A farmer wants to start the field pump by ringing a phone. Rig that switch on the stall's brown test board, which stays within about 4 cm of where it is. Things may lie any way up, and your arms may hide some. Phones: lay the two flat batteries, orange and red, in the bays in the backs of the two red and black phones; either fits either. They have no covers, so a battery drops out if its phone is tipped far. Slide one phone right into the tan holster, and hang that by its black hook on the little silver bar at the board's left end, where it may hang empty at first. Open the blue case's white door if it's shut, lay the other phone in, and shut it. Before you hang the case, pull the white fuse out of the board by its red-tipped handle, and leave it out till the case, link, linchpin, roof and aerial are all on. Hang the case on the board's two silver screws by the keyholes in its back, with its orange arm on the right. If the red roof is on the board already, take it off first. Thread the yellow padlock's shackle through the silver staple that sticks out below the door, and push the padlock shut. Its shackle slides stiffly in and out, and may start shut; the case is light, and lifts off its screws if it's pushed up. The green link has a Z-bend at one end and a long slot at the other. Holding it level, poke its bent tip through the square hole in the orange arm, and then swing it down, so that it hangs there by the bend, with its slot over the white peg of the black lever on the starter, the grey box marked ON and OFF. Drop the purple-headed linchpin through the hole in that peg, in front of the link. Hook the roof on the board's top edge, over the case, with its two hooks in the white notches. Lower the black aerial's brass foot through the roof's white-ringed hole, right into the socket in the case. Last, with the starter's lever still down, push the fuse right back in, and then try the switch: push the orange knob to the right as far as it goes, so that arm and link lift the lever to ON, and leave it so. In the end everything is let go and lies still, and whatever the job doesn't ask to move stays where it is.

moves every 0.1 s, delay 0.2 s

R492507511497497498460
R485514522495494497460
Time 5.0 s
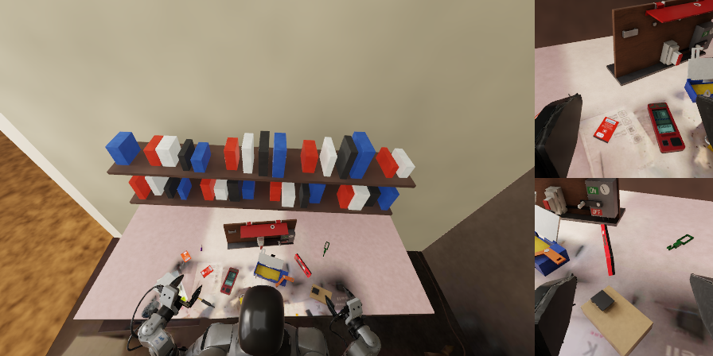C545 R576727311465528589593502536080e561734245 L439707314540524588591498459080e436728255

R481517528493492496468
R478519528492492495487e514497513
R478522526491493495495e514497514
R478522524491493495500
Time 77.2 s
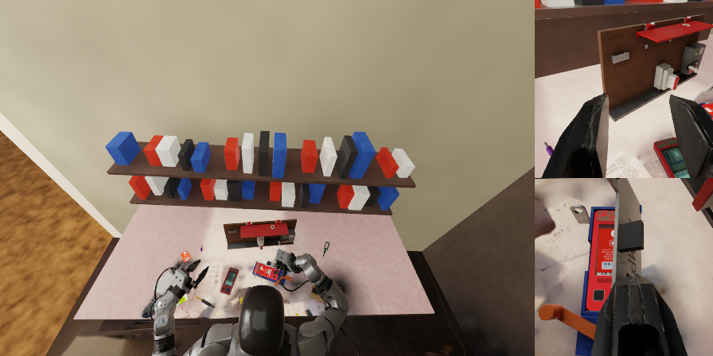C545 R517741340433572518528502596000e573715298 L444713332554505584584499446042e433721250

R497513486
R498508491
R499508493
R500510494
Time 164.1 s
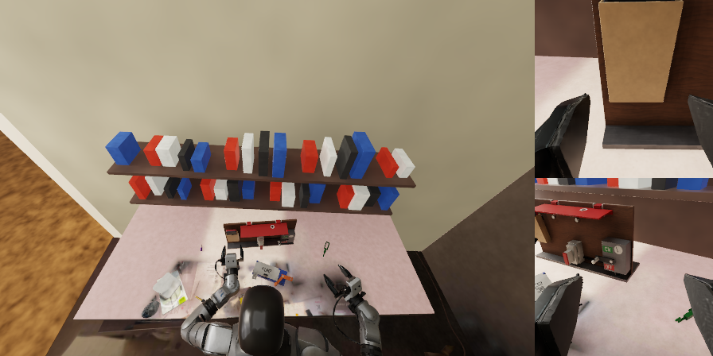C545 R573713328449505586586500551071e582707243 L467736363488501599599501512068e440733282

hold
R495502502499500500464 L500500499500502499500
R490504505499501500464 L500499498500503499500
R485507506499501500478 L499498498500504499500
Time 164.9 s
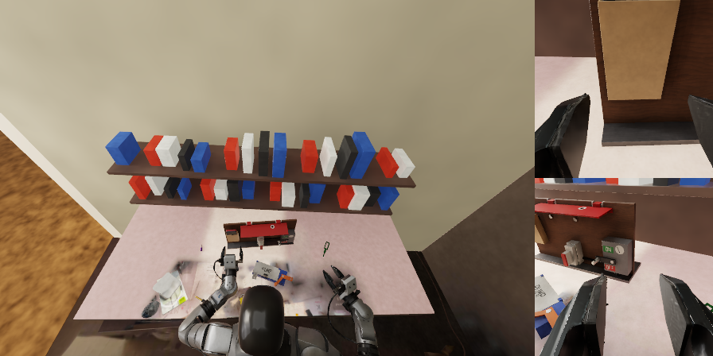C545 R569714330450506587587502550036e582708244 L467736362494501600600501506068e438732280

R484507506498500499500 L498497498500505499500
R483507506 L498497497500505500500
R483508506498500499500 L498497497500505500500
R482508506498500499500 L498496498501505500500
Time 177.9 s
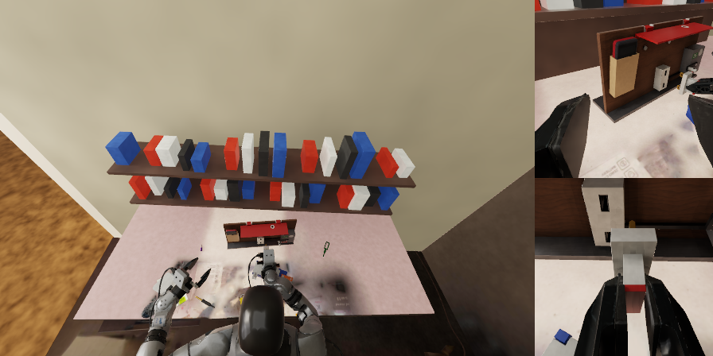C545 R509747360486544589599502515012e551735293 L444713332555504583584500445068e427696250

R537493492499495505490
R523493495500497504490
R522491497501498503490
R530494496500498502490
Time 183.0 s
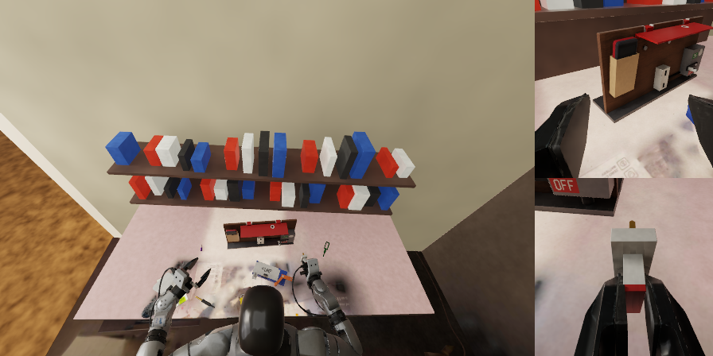C545 R554752352479544587597501523012e580724269 L444713332555504583584500445068e427696250

R498500499
R498500499
hold
R499500500499500499514
R499500500499500499514
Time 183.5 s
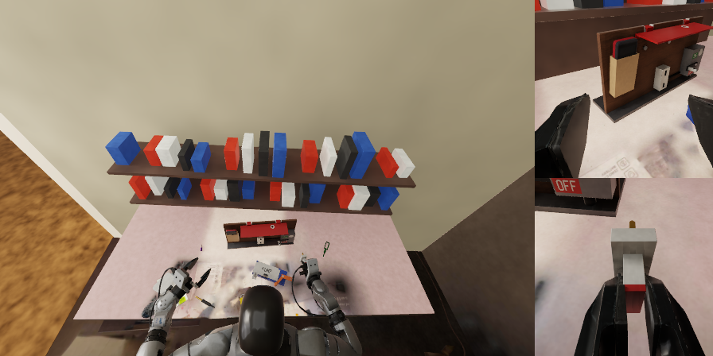C545 R554752352478544587597501524012e580725269 L444713332555504583584500445068e427696250

R500500500500500500511
hold
hold
hold
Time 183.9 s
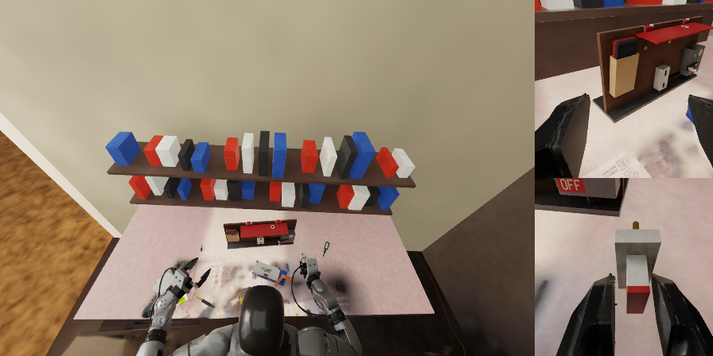C545 R553752352478544587597500525025e580725269 L444713332555504583584500445068e427696250

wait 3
R502491495
R503481489
R502473485
R501470485
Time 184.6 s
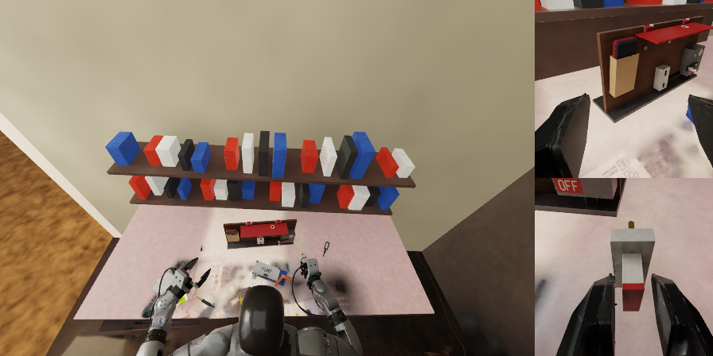C545 R554751351478544587597500524025e580724268 L444713332555504583584500445068e427696250

R500479491
R499489497
R499497500
hold
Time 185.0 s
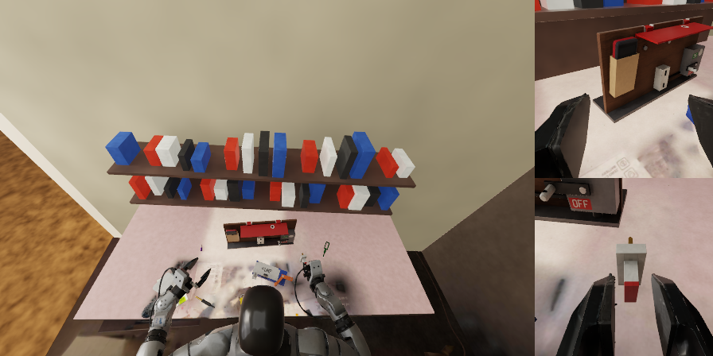C545 R555743347478544587597500525025e583719265 L444713332555504583584500445069e427696250

hold
R494495502504497494500
R487491505510495489500
R482491506513493484500
R481491506514493484500
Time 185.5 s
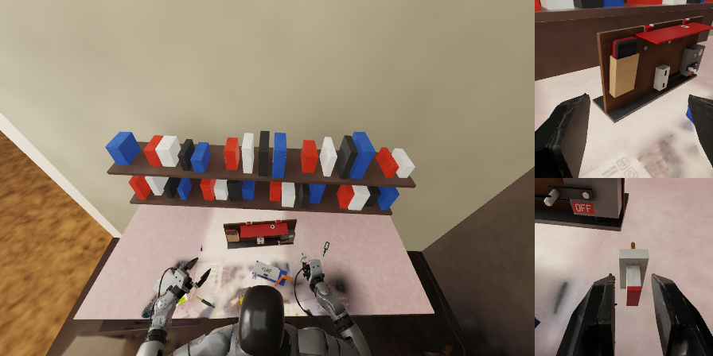C545 R553741348477541588596495527025e583719266 L444713332555504583584500445068e427696250

R480491505514493484500
R479490504515493484500
R478490504515493484500
R478490504515493484500
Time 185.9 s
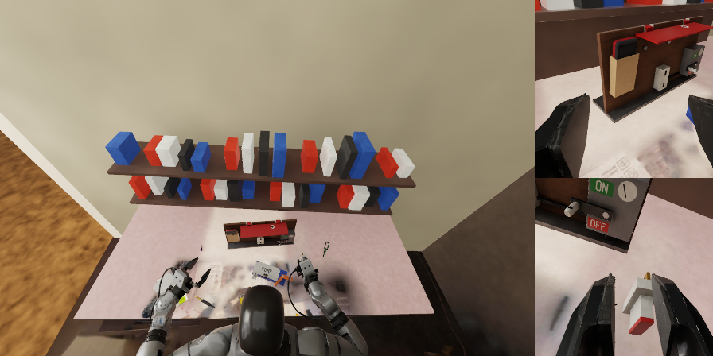C545 R547738350477533592591474532025e583720269 L444713332555504583584500445069e427696250

R479490504515493485500
R479491503514492484500
R478490503514492484500
R478490503515493484500
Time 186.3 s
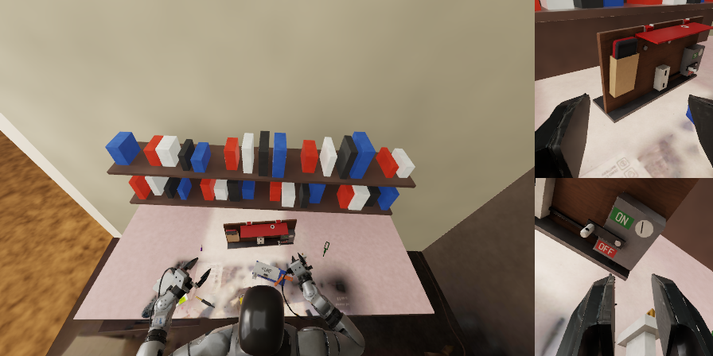C545 R540734352475521594581451533025e582721273 L444713332555504583584500445068e427696250

R478491503514493484500
R478491503514493484500
R479491504514493484500
R478491504515493484500
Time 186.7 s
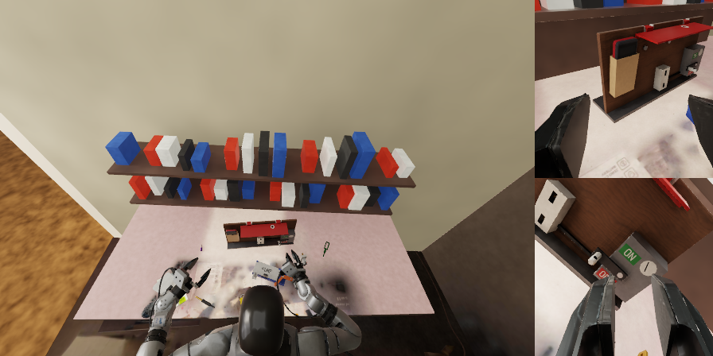C545 R532729354468509594565430529025e580721280 L444713332555504583584500445068e427696250

R478490504514493484500
R477490503514493483500
R477490503514493483500
R477491503514493483500
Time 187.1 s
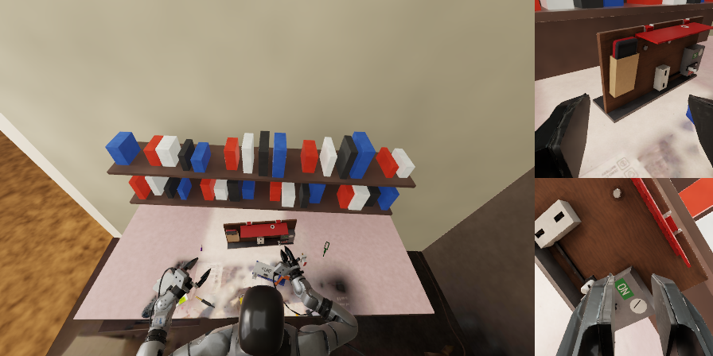C545 R525725356461502592550416522025e579720285 L444713332555504583584500445069e427696250

R477491503514493483500
R477490503514493483500
R485494502509496489500
R487495501508496490500
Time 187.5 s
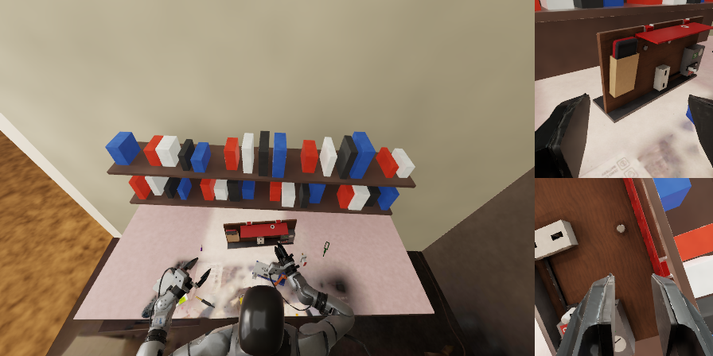C545 R516721358452496587527404511025e576718292 L444713332555504584584500445068e427696250

R486494501509496490500
R485492502510496489500
R490495502507498493500
R492496502505498494500
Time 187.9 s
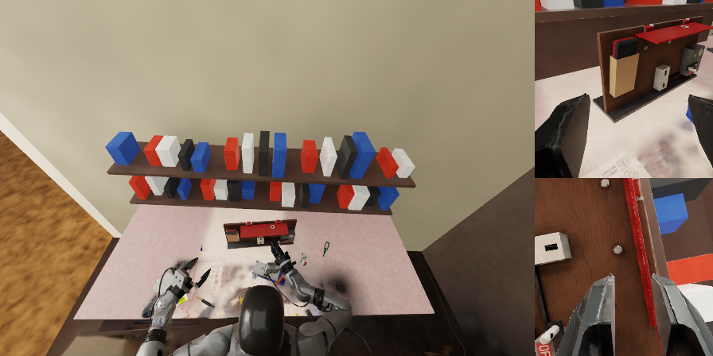C545 R512719359447495585517402504025e575716295 L444713332555504584584500445069e427696250

R492495501505498494500
R492494501506498494500
R493495501506498495500
R493495502505498496500
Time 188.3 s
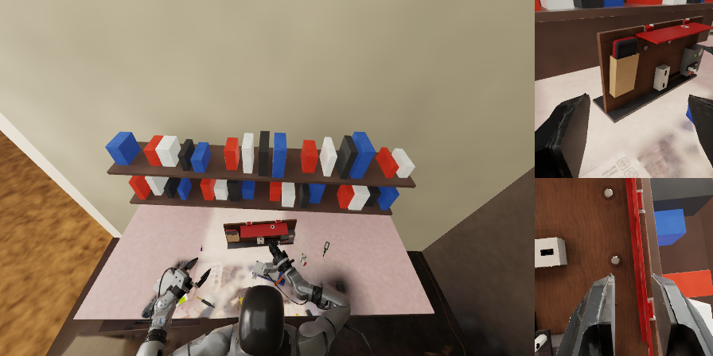C545 R509719359444495583508400500025e574715298 L444713332555504584584500445069e427696250

R492494501505498496500
R491494501505498496500
R493494501505498496500
R496495501504499498500
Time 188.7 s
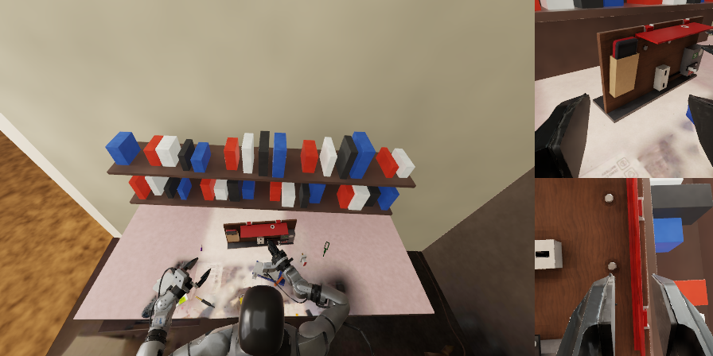C545 R507718359442495581504400497025e573714299 L444713332555504584584500445069e427696250

R498496500503500499500
R499496501
R498496500
R498496500
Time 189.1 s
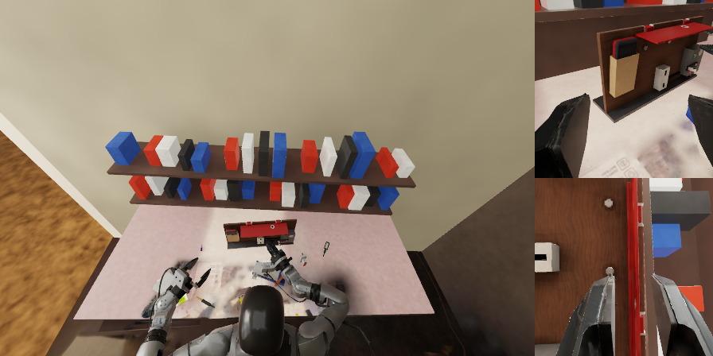C545 R507718360442495581502400495025e573713300 L444713332555504584584500445069e427696250

R498497500
R499497500
hold
hold
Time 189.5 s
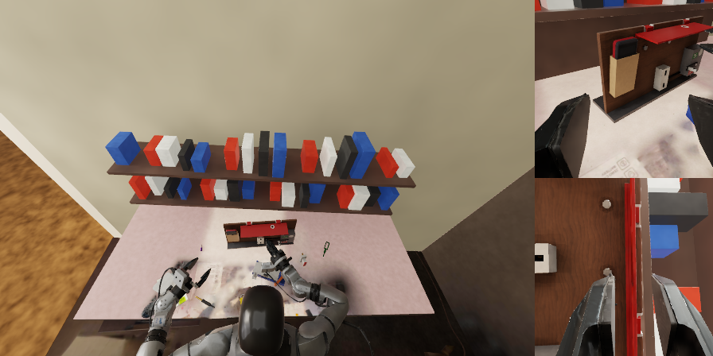C545 R506717359442494581502400494025e573713300 L444713332555504584584500445069e427696250

hold
R498499507
R495498514
R496500513
R497500512
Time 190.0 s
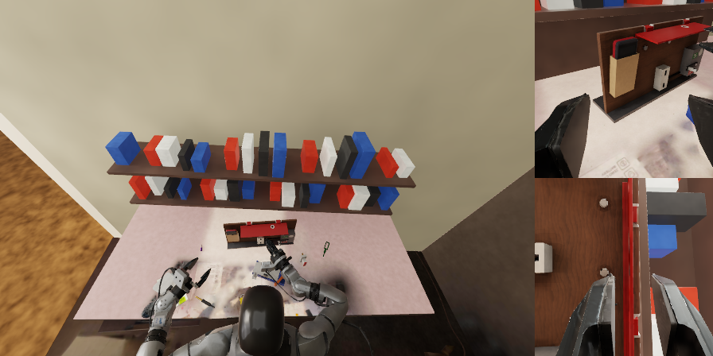C545 R506716361442493581501400492025e572713301 L444713332555504584584500445069e427696250

R498500512
R497498513
R498499509
R499499508
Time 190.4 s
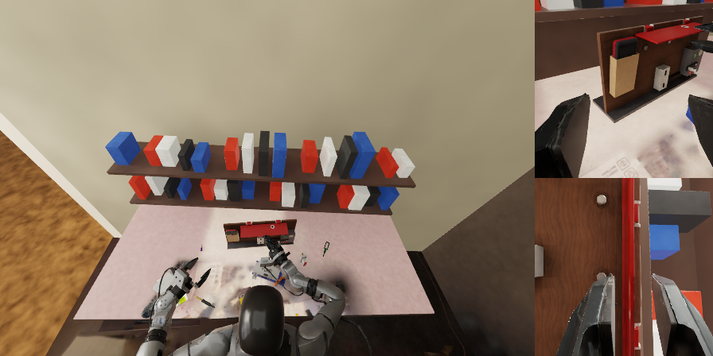C545 R505716365442493581501400492025e570713303 L444713332555504584584500445069e427696250

R499499507
R498499507
R498498507
R498498507
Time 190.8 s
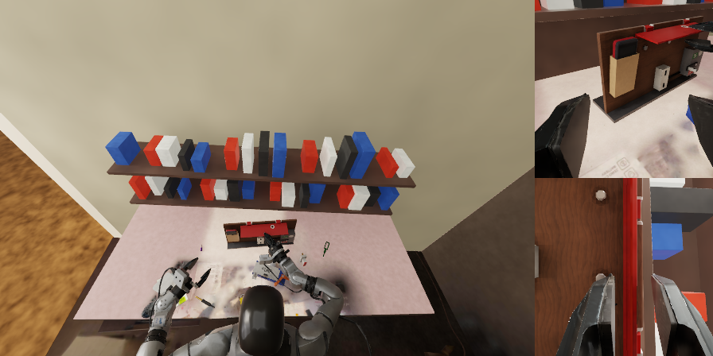C545 R504716368442494581501400493025e568713304 L444713332555504584584500445069e427696250

R499498507
R499499506
R500498504
R500498502
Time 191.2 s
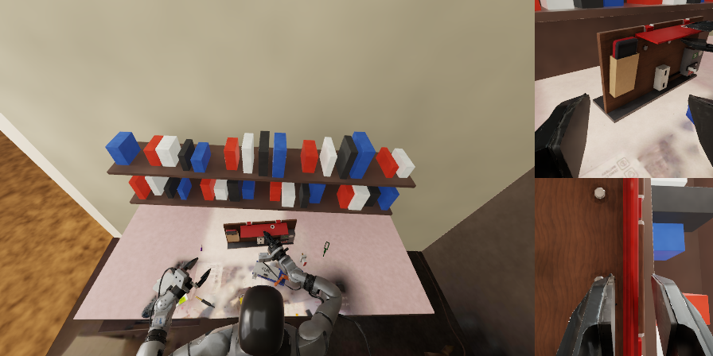C545 R503716370442494581500400493025e567712305 L444713332555504584584500445069e427696250

R500498501
R500498501
R500498501
R500498501
hold
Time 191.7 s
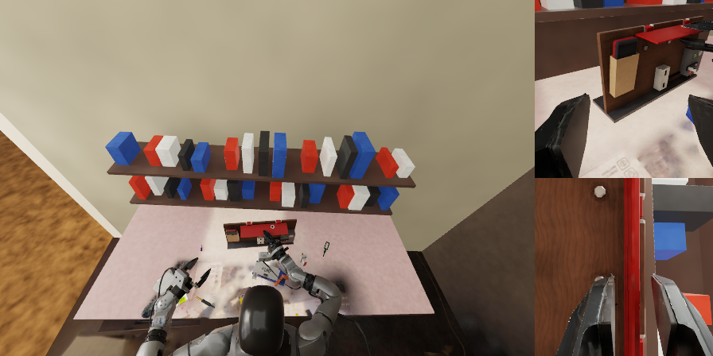C545 R503716370442494581501400493025e567712305 L444713332555504584584500445069e427696250

hold
hold
R500500500500500500475
R500500500500500499475
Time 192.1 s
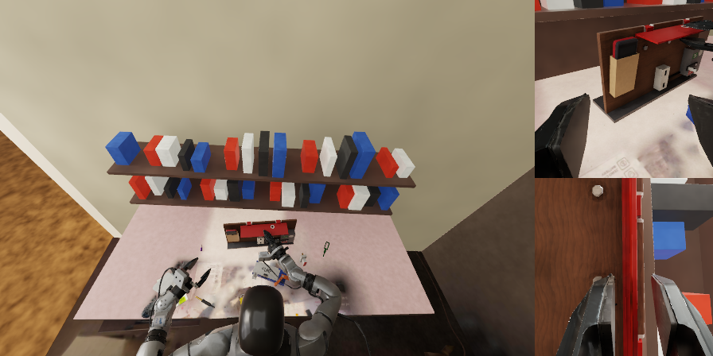C545 R503716370442494581501400493025e567712305 L444713332555504584584500445069e427696250

R500500500500500499488
hold
hold
hold
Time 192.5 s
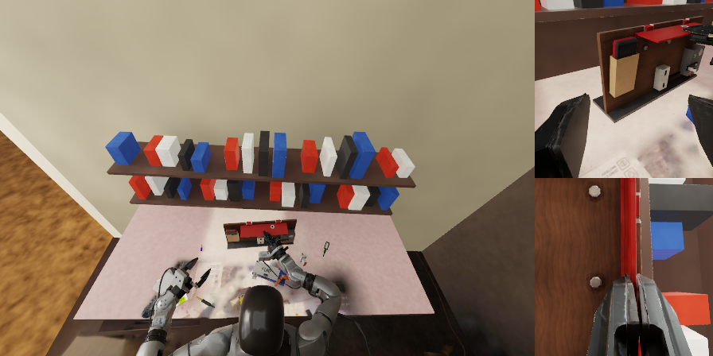C545 R503715370442493581502400493003e567712305 L444713332555504584584500445069e427696250

hold
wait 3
R500497499495500499497
R500493499490500499497
R500488499492500500497
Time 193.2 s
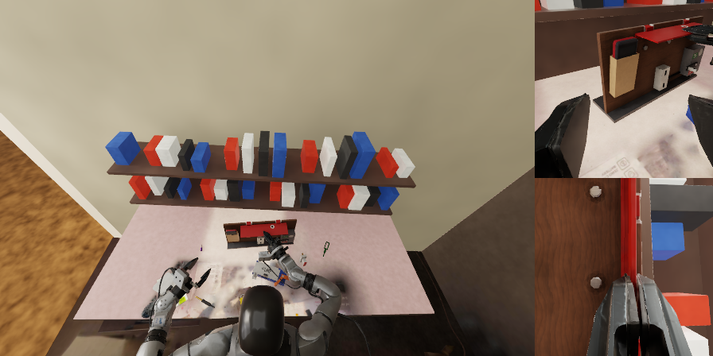C545 R503715370442494581501400493003e567712306 L444713332555504584584500445069e427696250

R500485500496500502497
R501479500
R501472500502500503497
R514470499505499502497
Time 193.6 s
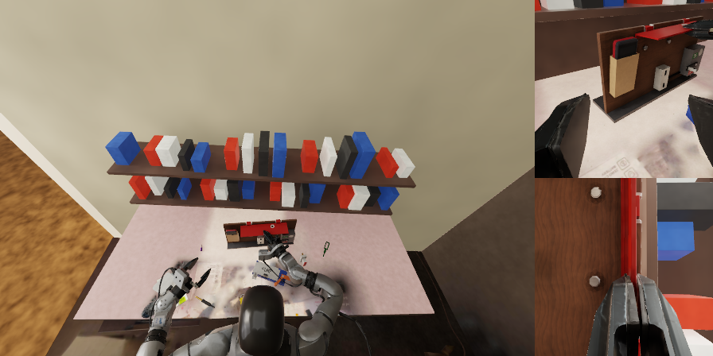C545 R504713370442505581498400504003e569708306 L444713332555504584584500445069e427696250

R528477499506498501497
R534481499506497501497
R532488496504495502497
R535494496503496503497
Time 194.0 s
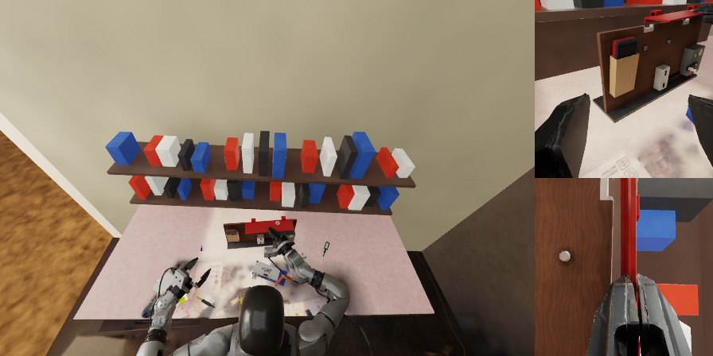C545 R510706370442502581497400500003e573704303 L444713332555504584584500445069e427696250

R539498497502498503497
R524496498502498504497
R525496498501499504497
R532498498500500505497
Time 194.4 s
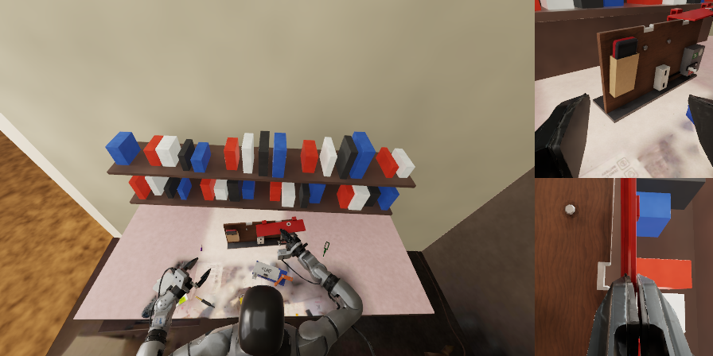C545 R524706368439500579496400497003e581701295 L444713332555504584584500445069e427696250

R542500499500502505497
R528496499501501505497
R528494498501501505497
R534495498500502504497
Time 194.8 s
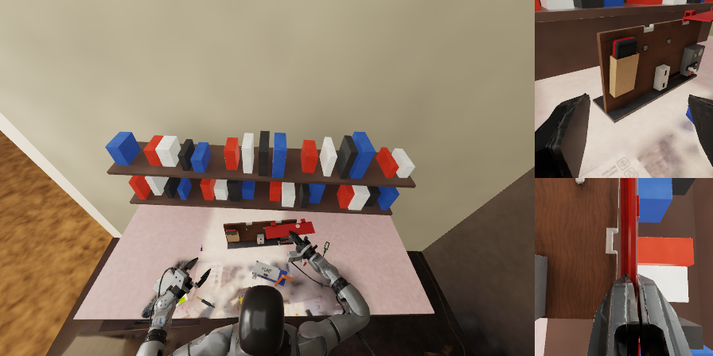C545 R535708367439500579498400499003e584698289 L444713332555504584584500445069e427696250

R541496498500503504497
R530494498501502504497
R525494498501502504497
R524494499501502503497
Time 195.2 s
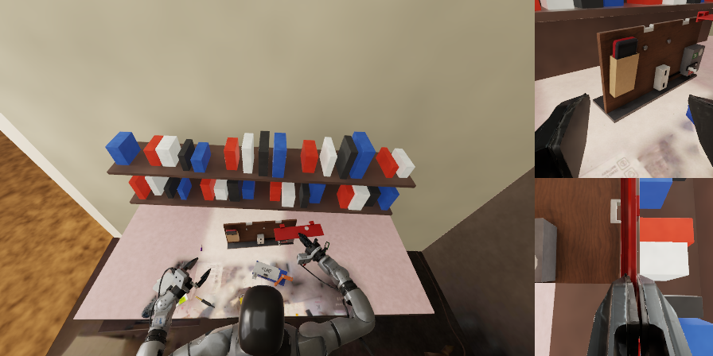C545 R544709365439501579499400500003e585697286 L444713332555504584584500445069e427696250

R525495499501502503497
R522494499501502503497
R519494499501502502497
R517494500501503502497
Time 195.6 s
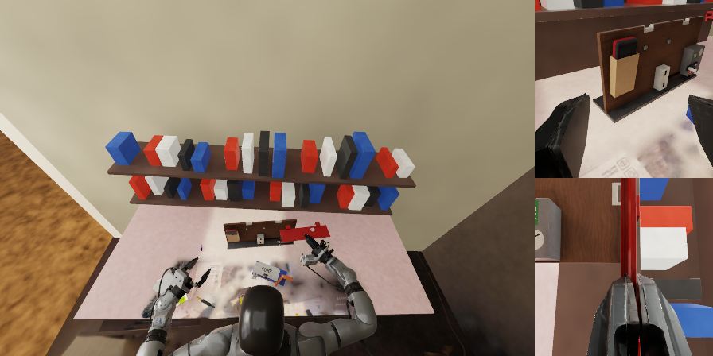C545 R550709364439501579499400501003e586696284 L444713332555504584584500445069e427696250

R515494500501503502497
R513494500501503502497
R512494501502502503497
R513494501502502503497
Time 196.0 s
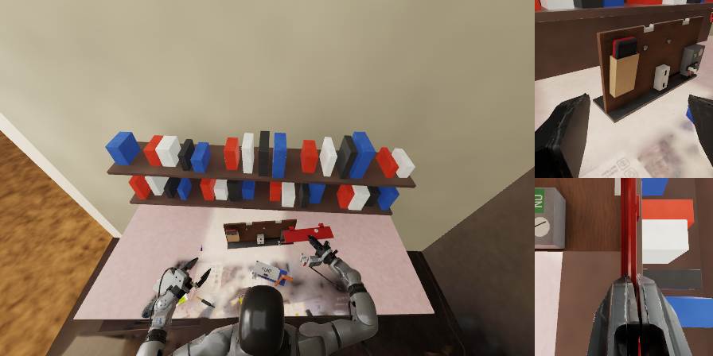C545 R554710363440502580499400502003e586695284 L444713332555504584584500445069e427696250

R513494501502502502497
R510495500501502502497
R508495501501502502497
R507494501502502502497
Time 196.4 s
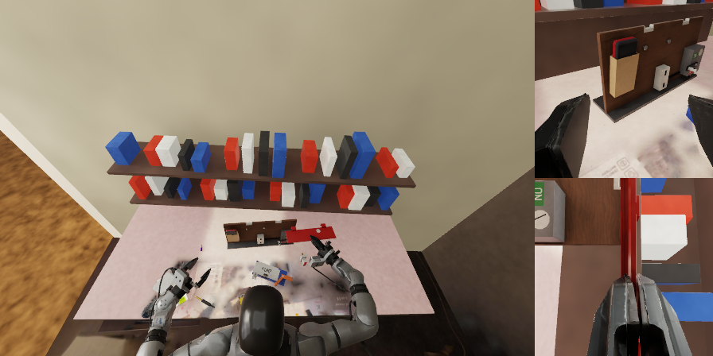C545 R556709363440502580499400502003e586695283 L444713332555504584584500445069e427696250

R507494502502503502497
R506494501502502502497
R507494501502502502497
R505495501501502502497
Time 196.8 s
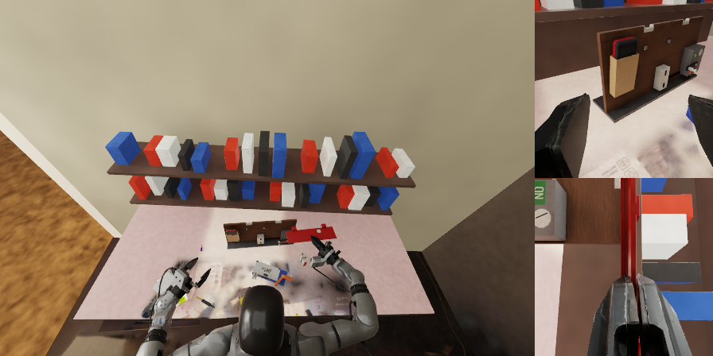C545 R556709362440502580499400502003e586695283 L444713332555504584584500445069e427696250

R504497501
R502498501
hold
hold
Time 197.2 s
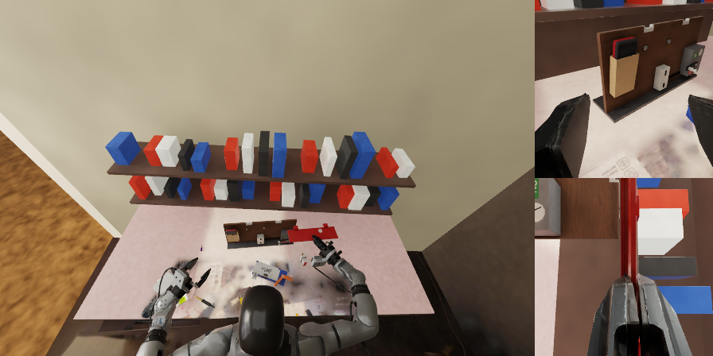C545 R558708363441500581500400501003e587695283 L444713332555504584584500445069e427696250

hold
Le502513495
Le505527491
L501502500e505530492
L504505499497502501500
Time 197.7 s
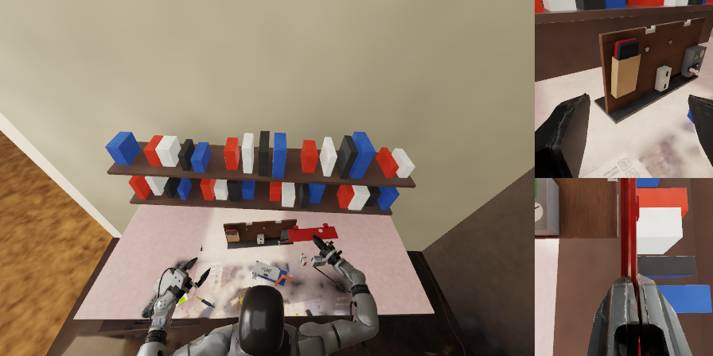C545 R558708363441500581501400501003e587695283 L443712332553502585585500447069e428698249

L502502499
hold
hold
hold
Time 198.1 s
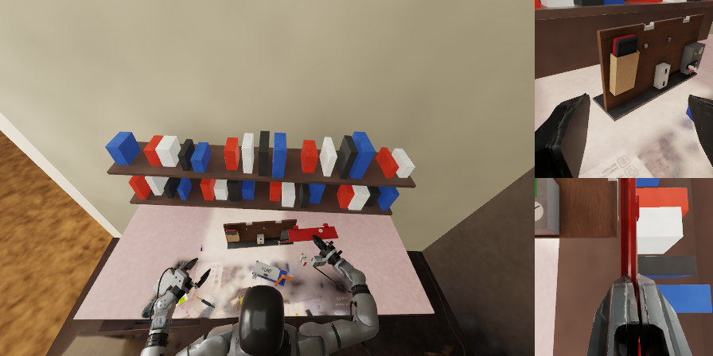C545 R558708363441500581501400501003e587695283 L444714332555505583584500445069e428703248

hold
hold
hold
hold
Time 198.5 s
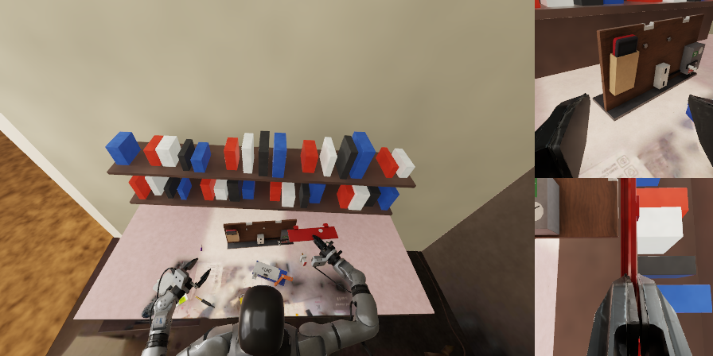C545 R558708363441500581501400501003e587695283 L444714332555505583584500445069e429704248

L505503502502503502508
L510506504504507504508
L513510505505509505500
L509510503503506504500
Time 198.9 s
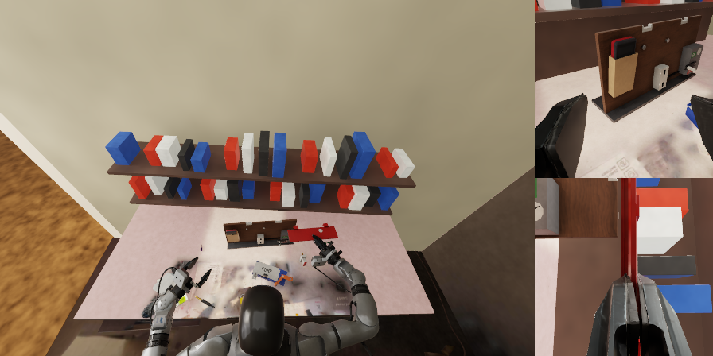C545 R558708363441500581501400501003e586695283 L445713332557504582582502443074e428705248

L510510502502506505500
L512510503502508505500
L514510504503509505500
L512510503503508505500
